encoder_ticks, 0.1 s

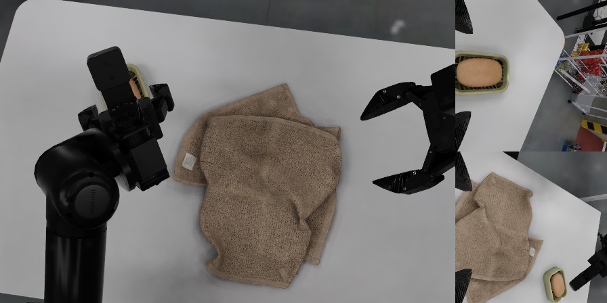R joints -79 -42 77 -86 -33 19 72, 492 -58 233, -15 65 -74, 97 26 3, 92. L joints -21 13 6 -106 68 64 73, 565 335 136, 61 35 -71, 50 -87 0, 92. Camera 207 99 1009, 31 5 -95, 15 -99 0
1146,1566,2921,1072,1670,2266,2868,92,1809,2195,2113,845,2818,2779,2878,92

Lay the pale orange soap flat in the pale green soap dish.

1146,1566,2921,1072,1670,2266,2868,92,1813,2192,2118,826,2828,2786,2891,92
